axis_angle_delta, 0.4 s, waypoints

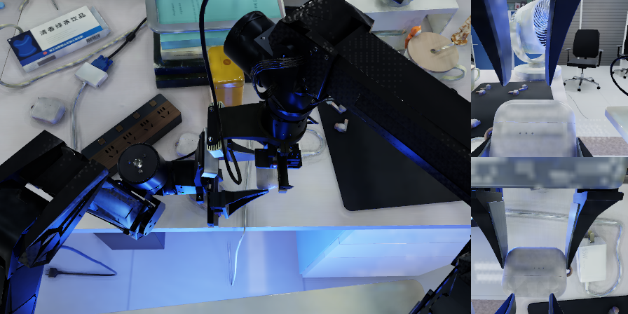R 269 -95 165, -1 7 -100, 100 -9 -2, 24. L 268 -86 104, -10 -99 11, -100 10 1, 59. Camera 21 -2 688, 43 -7 -90, -11 -99 3

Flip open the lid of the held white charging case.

right rotation: 0.72 -0.37 -0.59 0.5; gripper: 2.2
left position: 0.1 -0.1 0.2; rotation: -0.80 -0.18 0.57 0.7; gripper: 1.9
